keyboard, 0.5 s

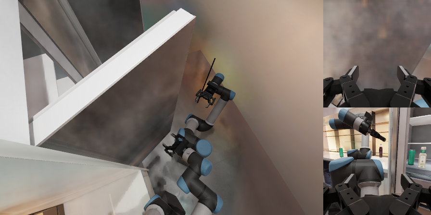R 295 1053 469, -59 0 -81, -81 1 59, 83. L 42 974 185, -63 51 59, 68 -1 74, 70. Camera 1546, 0 92 38, 100 0 0

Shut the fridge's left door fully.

L> d1
